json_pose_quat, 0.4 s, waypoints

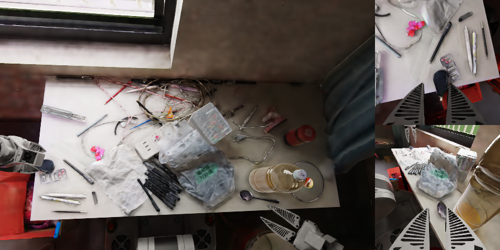R 201 -353 104, 50 61 -61, 83 -55 13, 39. L 416 440 73, -1 -9 -100, -97 23 -1, 56. Camera 300 69 1020, 24 -15 -96, -4 -99 15
{"right": {"position": [0.201, -0.353, 0.104], "rotation": [0.154, -0.776, -0.451, -0.414], "gripper": 0.039}, "left": {"position": [0.416, 0.440, 0.073], "rotation": [0.029, 0.619, -0.784, 0.033], "gripper": 0.056}}

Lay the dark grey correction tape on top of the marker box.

{"right": {"gripper": 0.040}, "left": {"position": [0.405, 0.442, 0.064], "rotation": [0.058, 0.640, -0.765, 0.049]}}
